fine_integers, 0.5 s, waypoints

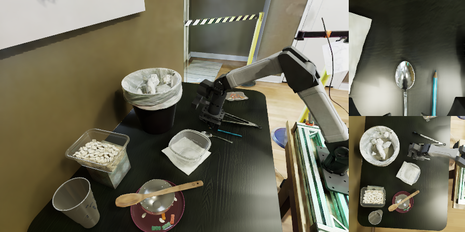R 425 -105 64, 19 -2 -98, -5 -100 1, 42. Camera 346 560 637, 33 -72 -61, -92 -39 -4
42495,-10507,6391,31138,-706,2949,4247

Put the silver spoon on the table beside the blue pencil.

41520,-10240,10252,31169,-701,2915,4434
